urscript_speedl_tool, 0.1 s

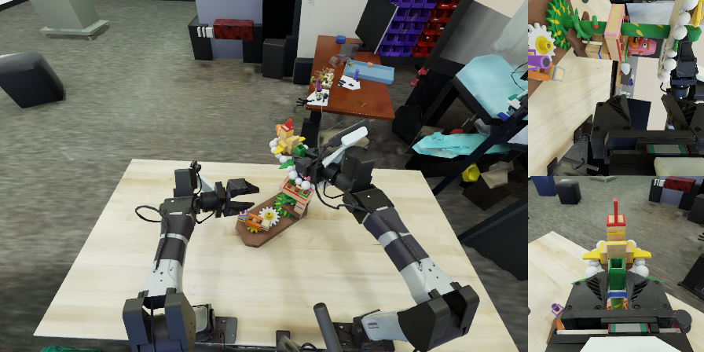R 127 511 510, -56 21 80, 82 0 57, 26. L -27 581 389, 91 25 32, 24 -97 7, 57. Camera 865, 2 78 63, 100 -2 0

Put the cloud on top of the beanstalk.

speedl(in_tool([0.002, -0.008, 0.000, 0.01, -0.01, -0.03]), a=5) # right
rq_move(142) # right
speedl(in_tool([0.000, 0.000, 0.000, 0.00, 0.00, 0.00]), a=5) # left
rq_move(97) # left
